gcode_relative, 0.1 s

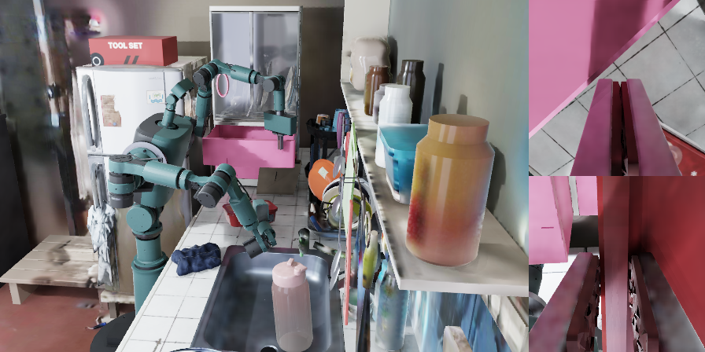R 380 -76 218, -31 94 -12, 4 -11 -99, 10. L 451 225 399, 3 5 -100, 79 -62 -1, 0. Camera 593 -1711 972, -10 93 -34, 99 11 0

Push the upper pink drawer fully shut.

T1 G91 G1 X2.3 Y-21.5 Z1.4 A0.6 B0.4 C-1.6 S0.0
T2 G91 G1 X-0.2 Y21.0 Z-2.0 A4.1 B-0.6 C3.5 S0.0
